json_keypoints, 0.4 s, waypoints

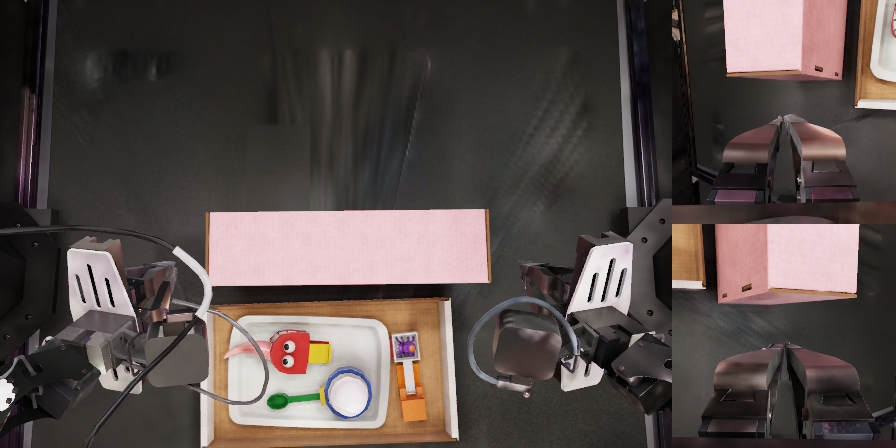R 6 -200 158, 46 31 -83, 88 0 48, 0. L 7 187 157, 48 -25 -84, -87 -2 -50, 0. Camera -10 5 717, 12 0 -99, 0 -100 0
{"right": {"points": [-48.7, -237.3, 257.5, -2.4, -200.3, 152.7, 15.1, -200.3, 162.4]}, "left": {"points": [-50.8, 216.9, 257.4, -1.6, 186.6, 151.8, 15.8, 186.9, 161.7]}}

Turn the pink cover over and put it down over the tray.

{"right": {"points": [-79.9, -233.5, 192.5, -1.5, -194.4, 109.9, 11.6, -194.0, 125.0]}, "left": {"points": [-83.1, 216.2, 195.5, -3.7, 178.0, 113.4, 9.3, 177.8, 128.5]}}
